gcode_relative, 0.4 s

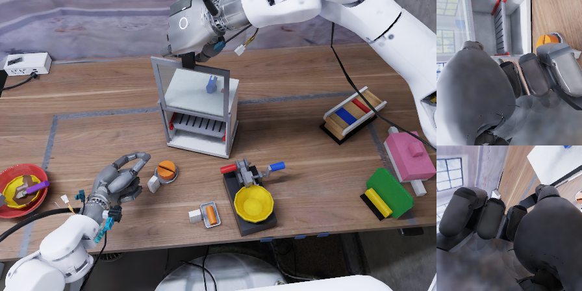R 577 41 392, 53 1 -85, -24 -96 -16, 25, tips -31 -140 247, -30 -175 249, -8 -135 152, 11 -139 143, 32 -146 135. L 470 172 175, 54 -84 2, 56 34 -75, 33, tips -22 146 241, -21 185 240, 0 141 147, 18 145 139, 35 150 128. Camera 36 32 885, 53 -5 -84, -10 -100 0

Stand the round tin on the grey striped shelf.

T1 G91 G1 X0.0 Y0.0 Z0.0 A0.0 B0.0 C0.0 S0.0
T2 G91 G1 X-11.1 Y46.1 Z-32.9 A15.4 B-14.0 C2.5 S36.3
